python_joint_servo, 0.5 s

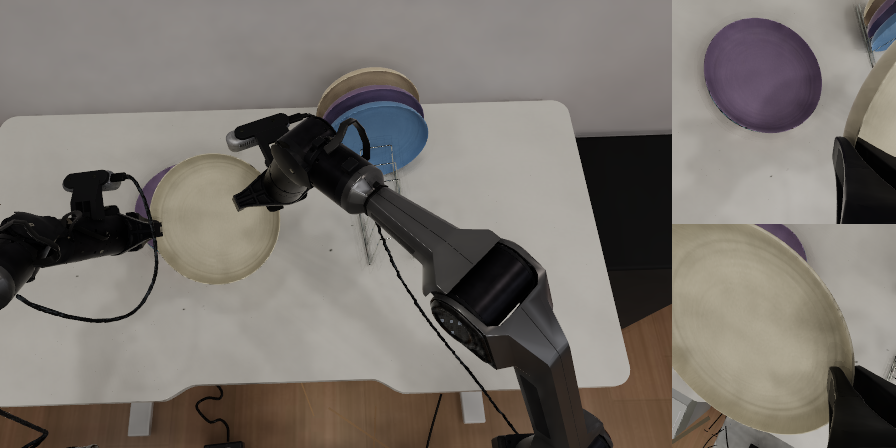R joints 42 122 -108 2 58 16, 376 51 237, 20 26 -94, 44 -88 -15, 10. L joints 5 88 -44 -52 33 47, 342 242 212, 43 -39 -81, -13 -92 38, 3. Camera -9 -33 994, 41 -1 -91, -4 -100 -1
right.servo_j([0.737, 2.135, -1.888, 0.033, 1.015, 0.271])
right.gripper.move(0.010)
left.servo_j([0.083, 1.542, -0.771, -0.910, 0.573, 0.826])
left.gripper.move(0.003)

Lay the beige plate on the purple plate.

right.servo_j([0.725, 1.995, -1.797, 0.038, 1.064, 0.258])
right.gripper.move(0.030)
left.servo_j([0.157, 1.767, -0.927, -0.805, 0.624, 0.642])
left.gripper.move(0.000)
